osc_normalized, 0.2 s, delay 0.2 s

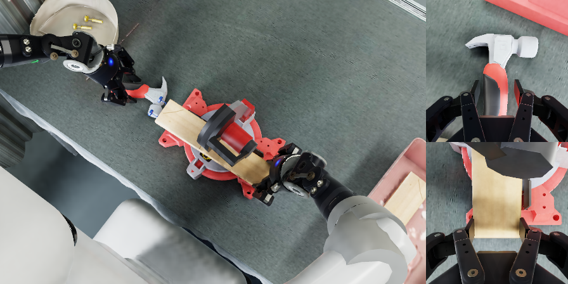R 399 -141 67, 0 34 -94, 100 4 1, 61. L 413 242 18, 18 -39 -90, -90 -43 0, 55. Camera 138 -179 1102, 24 16 -96, 56 -83 0

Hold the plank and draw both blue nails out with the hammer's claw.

[0.000, 0.000, 0.000, 0.000, 0.000, 0.000, 0.55, -0.001, -0.001, -0.003, 0.001, 0.002, -0.002, 1.00]
